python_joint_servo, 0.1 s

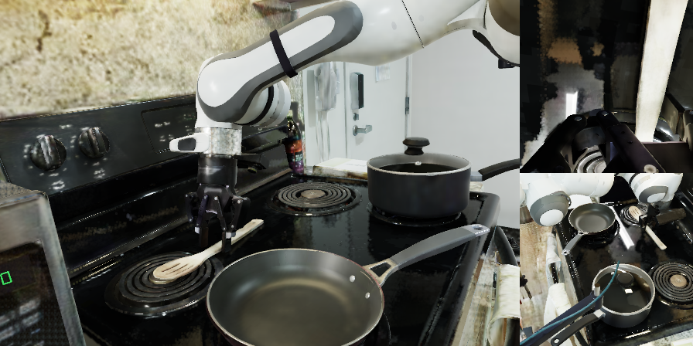R joints -4 55 18 -60 1 114 -91, 764 144 66, -4 25 -97, -99 -13 0, 50. Camera 301 557 364, 61 -75 -26, -79 -61 -9
arm.servo_j([-0.068, 0.968, 0.309, -1.042, 0.012, 1.987, -1.592])
arm.gripper.move(0.050)

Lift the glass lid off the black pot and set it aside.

arm.servo_j([-0.070, 0.958, 0.308, -1.051, 0.013, 1.983, -1.588])
